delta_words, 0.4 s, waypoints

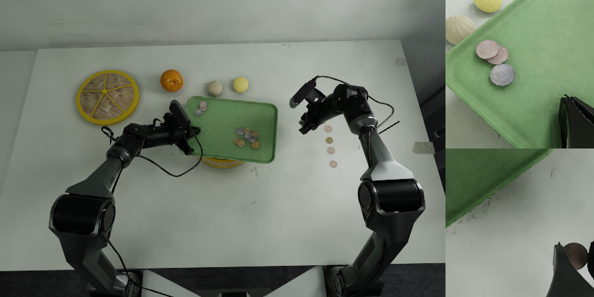R 241 821 407, -22 96 20, 66 -1 75, 23. L -97 831 376, 64 66 39, 52 0 -85, 0. Camera 912, -2 93 36, 100 2 0

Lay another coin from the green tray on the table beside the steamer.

R right 52 down 47 away 9 ccw 1 tipleft 1 close 3 L right 0
